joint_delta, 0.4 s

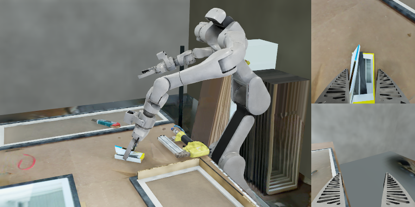R joints -131 -1 32 -163 40 -15 -21, 286 -481 208, 81 -45 -38, -48 -87 0, 119. L joints -39 60 111 -94 -81 43 -7, 586 223 25, 31 -28 -91, -66 -76 1, 81. Camera 998 1674 828, -33 -88 -34, -94 35 0

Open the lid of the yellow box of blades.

R500500500500500500500499 L503498502503503497500501
